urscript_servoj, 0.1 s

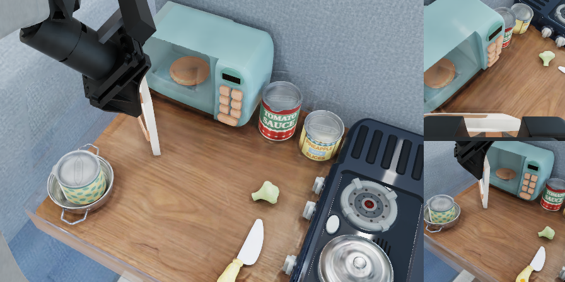R joints 27 103 76 -52 39 68, 351 97 109, 43 -48 -76, -72 -70 3, 18. Camera 18 -218 623, 52 28 -81, 47 -88 0
servoj([0.4781, 1.7903, 1.3333, -0.9041, 0.6807, 1.1920])
rq_move(192)

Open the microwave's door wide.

servoj([0.5376, 1.8566, 1.4159, -1.0678, 0.7065, 1.4488])
rq_move(209)
